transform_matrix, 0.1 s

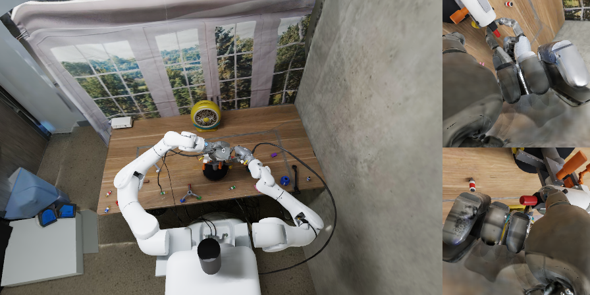R 535 -121 191, 13 54 -83, -97 26 1, 16, tips -34 -153 236, -33 -177 236, -11 -149 138, 8 -150 135, 27 -154 126. L 466 -66 312, 45 5 -89, 14 -99 1, 52, tips -58 137 235, -58 200 235, -27 152 133, -6 155 129, 17 164 122. Camera -182 -35 1406, 55 -3 -84, -7 -100 -1
right matrix: -0.222 -0.966 0.132 0.535 -0.801 0.258 0.541 -0.121 -0.557 0.014 -0.831 0.191; gripper: 0.016; thumb: -0.034 -0.153 0.236; index: -0.033 -0.177 0.236; middle: -0.011 -0.149 0.138; ring: 0.008 -0.150 0.135; little: 0.027 -0.154 0.126
left matrix: 0.885 0.137 0.445 0.466 0.126 -0.991 0.054 -0.066 0.448 0.008 -0.894 0.312; gripper: 0.052; thumb: -0.058 0.137 0.235; index: -0.058 0.200 0.235; middle: -0.027 0.152 0.133; ring: -0.006 0.155 0.129; little: 0.017 0.164 0.122

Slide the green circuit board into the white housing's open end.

right matrix: -0.218 -0.967 0.134 0.535 -0.801 0.256 0.542 -0.118 -0.558 0.011 -0.830 0.191; gripper: 0.000
left matrix: 0.885 0.136 0.446 0.466 0.125 -0.991 0.054 -0.066 0.449 0.008 -0.894 0.312; gripper: 0.054; thumb: -0.057 0.138 0.235
